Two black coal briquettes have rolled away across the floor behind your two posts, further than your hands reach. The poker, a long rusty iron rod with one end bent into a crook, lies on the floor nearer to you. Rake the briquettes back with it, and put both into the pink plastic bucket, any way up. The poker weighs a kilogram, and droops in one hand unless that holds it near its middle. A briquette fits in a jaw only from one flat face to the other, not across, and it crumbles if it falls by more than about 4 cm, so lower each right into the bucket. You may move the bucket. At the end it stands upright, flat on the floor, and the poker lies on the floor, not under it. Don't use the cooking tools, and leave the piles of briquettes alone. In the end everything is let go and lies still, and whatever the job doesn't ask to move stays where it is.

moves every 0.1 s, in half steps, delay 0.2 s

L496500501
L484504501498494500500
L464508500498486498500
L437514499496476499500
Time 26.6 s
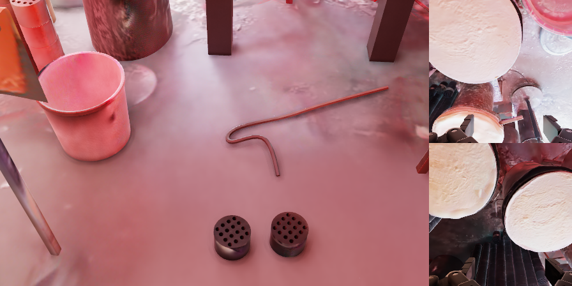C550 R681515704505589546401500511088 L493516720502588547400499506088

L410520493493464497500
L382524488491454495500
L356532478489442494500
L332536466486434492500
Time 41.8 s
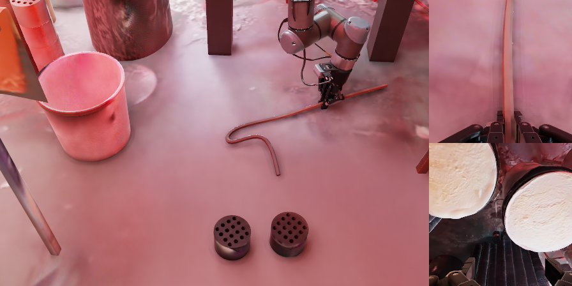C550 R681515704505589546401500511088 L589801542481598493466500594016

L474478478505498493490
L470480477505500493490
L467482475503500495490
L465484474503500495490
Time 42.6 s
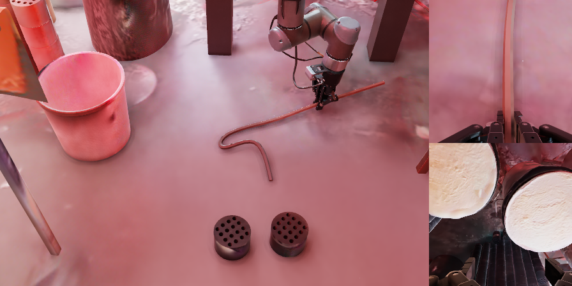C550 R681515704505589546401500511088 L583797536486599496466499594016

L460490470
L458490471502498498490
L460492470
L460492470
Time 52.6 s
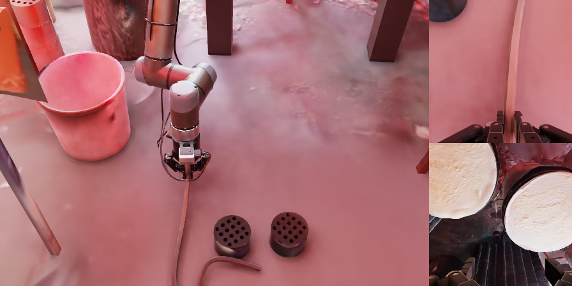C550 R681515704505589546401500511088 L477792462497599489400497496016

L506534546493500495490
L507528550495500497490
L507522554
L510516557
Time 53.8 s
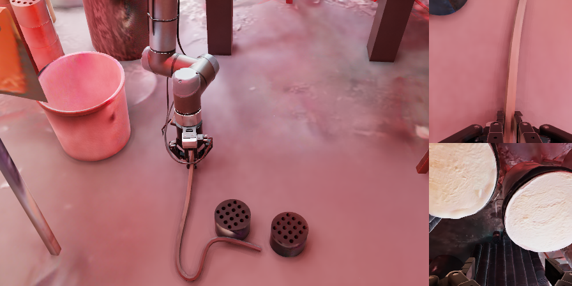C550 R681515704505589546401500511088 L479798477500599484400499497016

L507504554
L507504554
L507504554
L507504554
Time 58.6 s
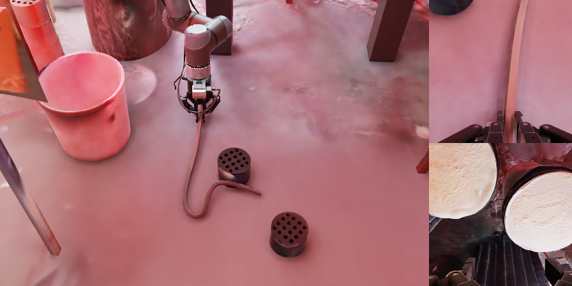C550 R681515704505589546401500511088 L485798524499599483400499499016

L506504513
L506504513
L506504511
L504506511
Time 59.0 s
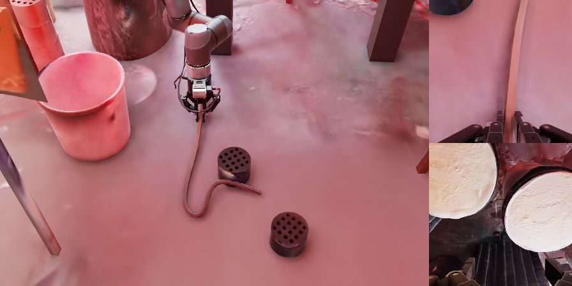C550 R681515704505589546401500511088 L485798525499599483400499499016

L504506510
L504506510
L503504508
L501502504
L501502504
hold
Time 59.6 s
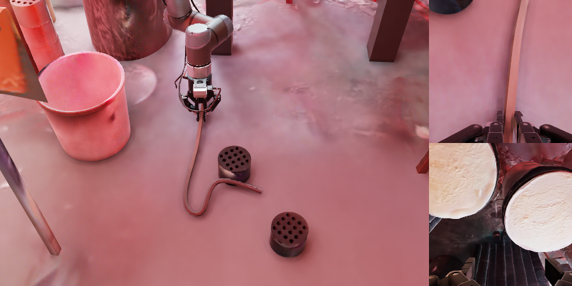C550 R681515704505589546401500511088 L486798526499599483400499499016

hold
hold
hold
hold
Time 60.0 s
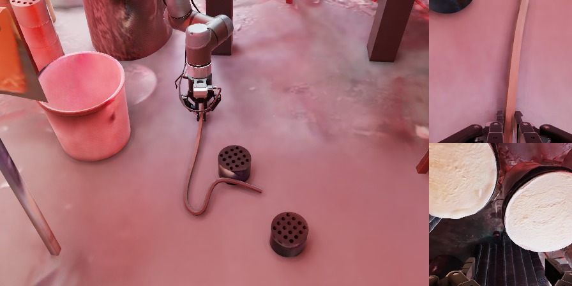C550 R681515704505589546401500511088 L486798527499599484400499499016

hold
L500498498498500500540
L500498498498500500540
L500486498498500500540
L499474496500500500540
L497462494498502500540
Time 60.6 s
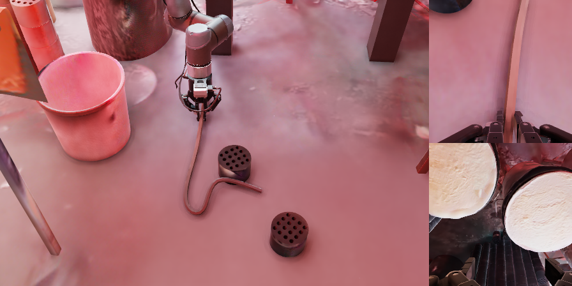C550 R681515704505589546401500511088 L486799527499599484400499499022

L494452489498502500540
L494448489498502500534
L494446491498500500532
L494450491498500500522
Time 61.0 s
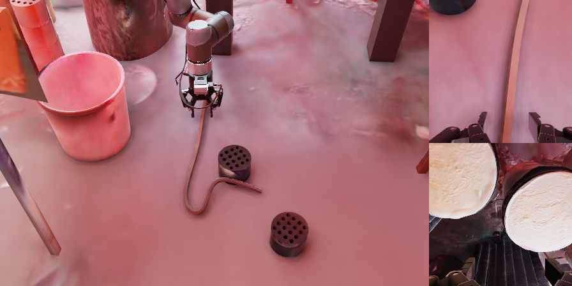C550 R681515704505589546401500511088 L486795528500599484400500499061

L494460491498500500509
L494472491
L496482489
L496488489
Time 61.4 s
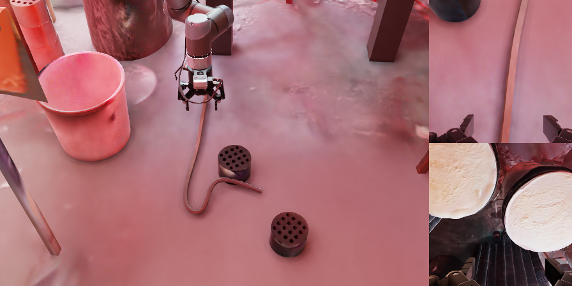C550 R681515704505589546401500511088 L486790528500599484400500499088

L496492489
L496494490
L497498492
L497500496
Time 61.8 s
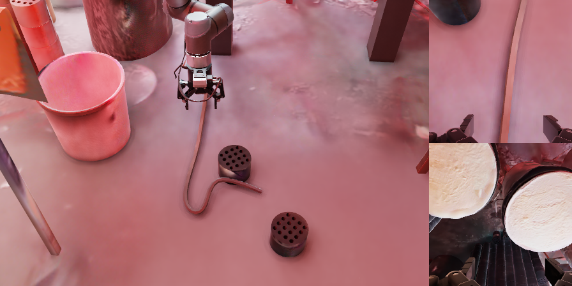C550 R681515704505589546401500511088 L486788527500599484400500500088

hold
hold
hold
hold
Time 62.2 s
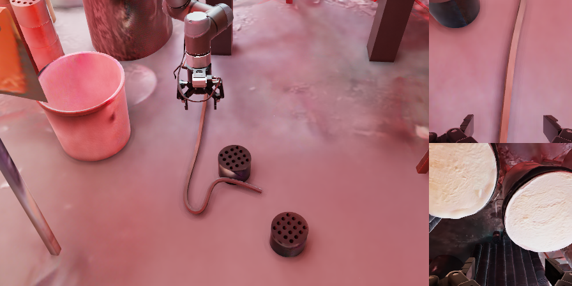C550 R681515704505589546401500511088 L486788526500599483400499500088

L503502504
L503502504
L503502506
L503500504
L502500500500498500500
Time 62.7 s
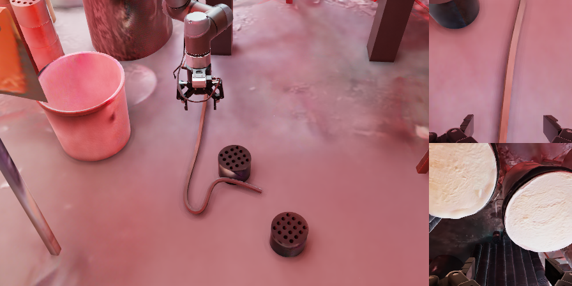C550 R681515704505589546401500511088 L485788526499599483400499500088

L501502492502492500500
L499504480502480502500
L497508462502468502500
L496508442502452502500
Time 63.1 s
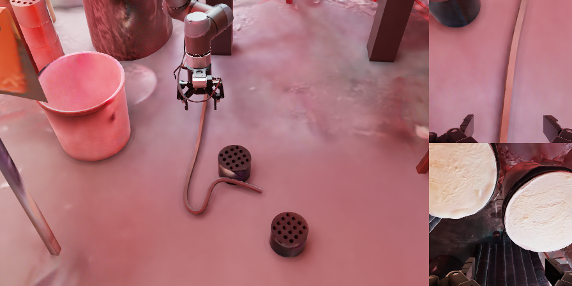C550 R681515704505589546401500511088 L486788526500599484400500499088

L495508426503440504500
L497508411505428503500
L499504399505418503500
L501500388505410503500
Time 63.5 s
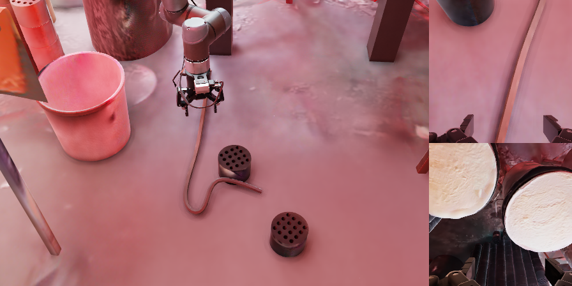C550 R681515704505589546401500511088 L486790521502599485402499481088

L505496379504404501500
L508490373502398502500
L514484368502396500500
L518476367502396500500
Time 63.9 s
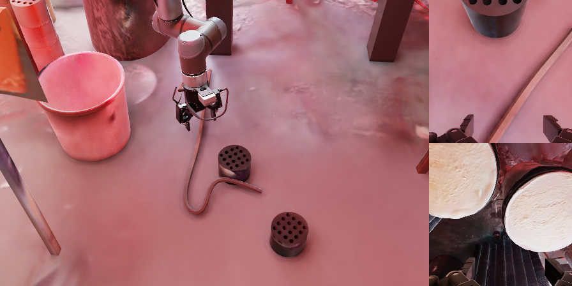C550 R681515704505589546401500511088 L486791509506599489415499448088

L520470369502396498500
L522464372500400498500
L526460380500404498500
L528458390499412496500
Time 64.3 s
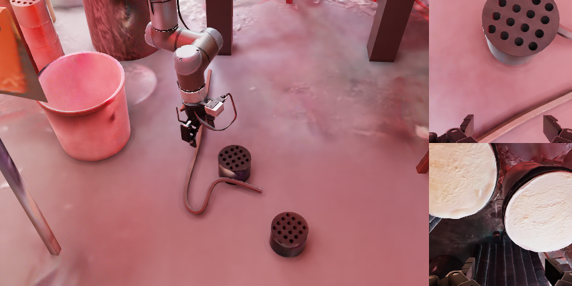C550 R681515704505589546401500511088 L488789495510599494444500417088

L527460400499422496500
L525462412497432496500
L520466429497446496500
L515472447498460498500
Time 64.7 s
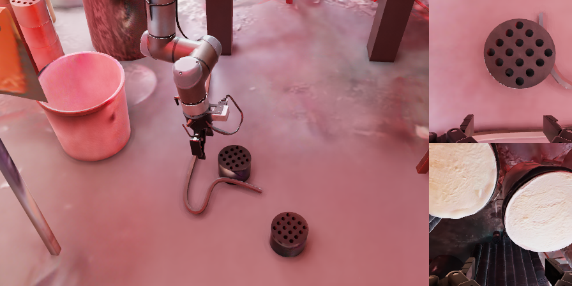C550 R681515704505589546401500511088 L491785481513599499482501402088

L510480464498474498500
L506486475498484500500
L503490483498492500500
L502492487
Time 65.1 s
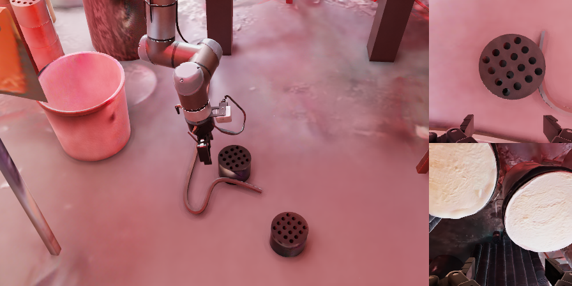C550 R681515704505589546401500511088 L493782476514599500497501400088

L500494490
L498494490
L499494492
L499496494
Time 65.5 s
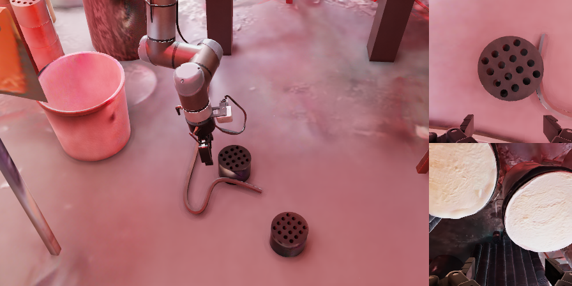C550 R681515704505589546401500511088 L494782475514599500499500400088

L499498496
hold
hold
hold
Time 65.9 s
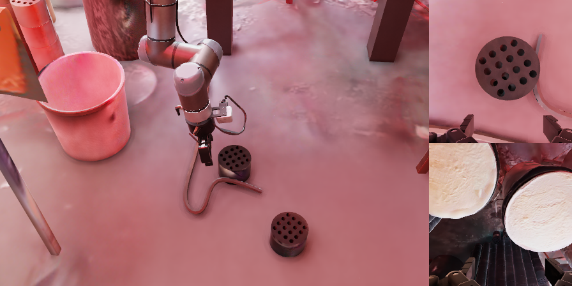C550 R681515704505589546401500511088 L493781474514599500500500400088

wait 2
L503514504502500500474
L503526504502500500474
L505538503502500500474
L505536505
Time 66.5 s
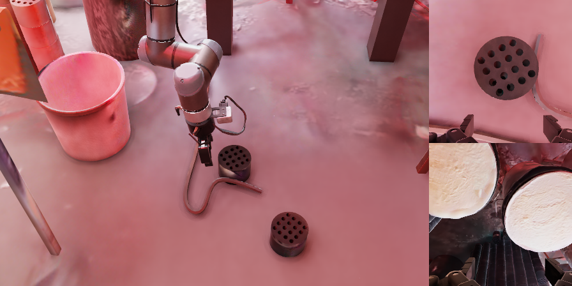C550 R681515704505589546401500511088 L493781474514599500500500400088

L507540505502500500489
L507542505
L509546505
L507540505
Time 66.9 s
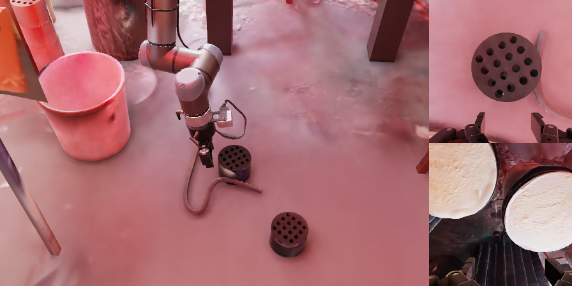C550 R681515704505589546401500511088 L494785474514599500500500400062

L517536503
L525530504
L525524504
L533516504
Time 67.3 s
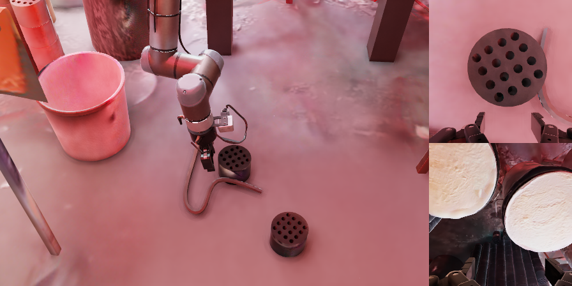C550 R681515704505589546401500511088 L495790473514599501500501400062

L537510504
L539498503
L539490503
L537480504
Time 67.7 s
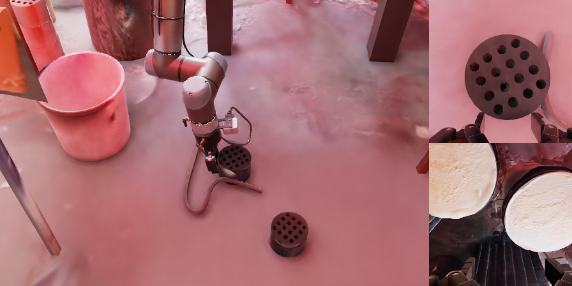C550 R681515704505589546401500511088 L498792473514599501500501400062

L535470500
L535466500
L535462500
L536464500
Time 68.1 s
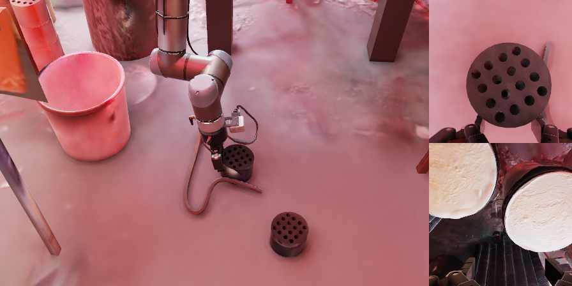C550 R681515704505589546401500511088 L502790474514599501500501400063

L536464500
L538466499
L540468499
L542472499
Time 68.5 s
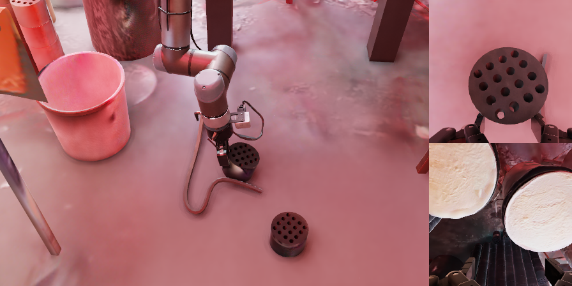C550 R681515704505589546401500511088 L506786474514599501500501400063

L543474501
L545476500
L547478500
L547480502
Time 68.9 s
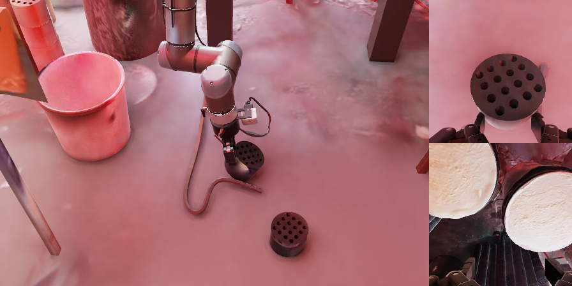C550 R681515704505589546401500511088 L511782474514599501500501400063

L549484502
L549486502
L549490502
L551492501
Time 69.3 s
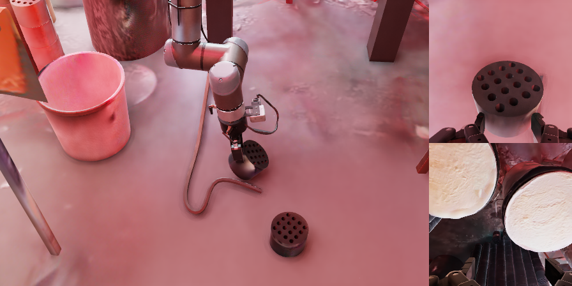C550 R681515704505589546401500511088 L516780474514599501500501400063

L551494501
L551498501
L549500502
L539500501
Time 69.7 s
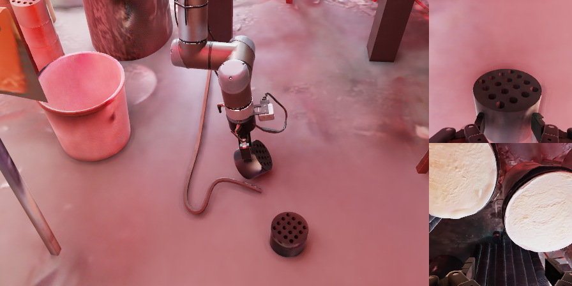C550 R681515704505589546401500511088 L522779474514599501500501400063

L533492500
L529482503
L527476503
L524466500500508500500
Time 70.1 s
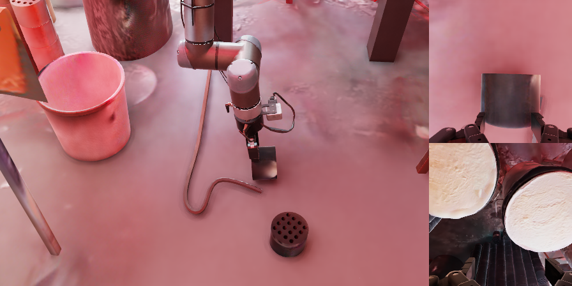C550 R681515704505589546401500511088 L527778474514599501500501400063

L522460498500514500500
L516466499500514500500
L512474498502528502500
L510484498502540502500
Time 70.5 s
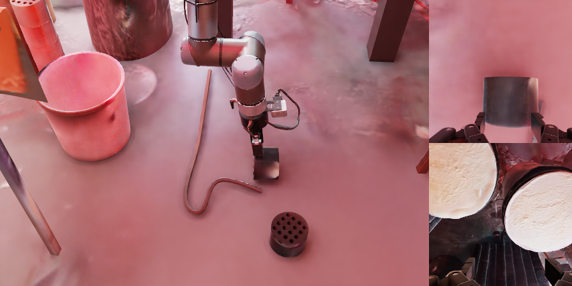C550 R681515704505589546401500511088 L530775474514599501497501400063

L508490499503552504500
L506494499503560506500
L506496499505564505500
L506498499505566505500
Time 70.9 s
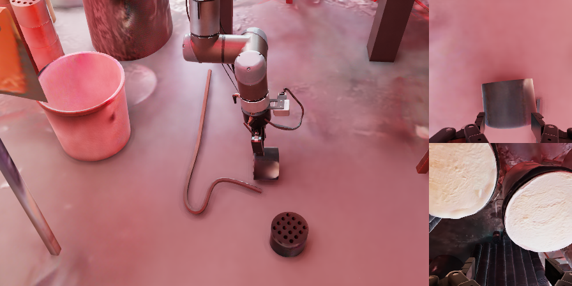C550 R681515704505589546401500511088 L531773474513599500483502402063

L506498499505568505500
L506498499505568505500
L506498499505568505500
L506498499505568503500
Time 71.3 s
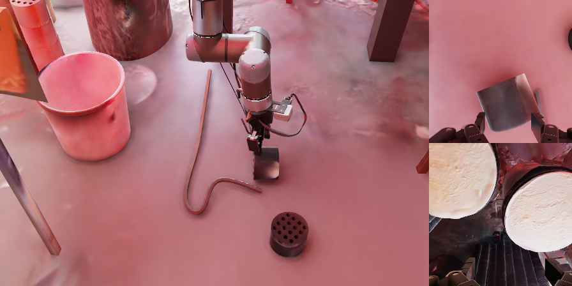C550 R681515704505589546401500511088 L532772474511599499457503410063

L506498499503568504500
L506498499503568504500
L504498499503568506500
L504498499505568505500
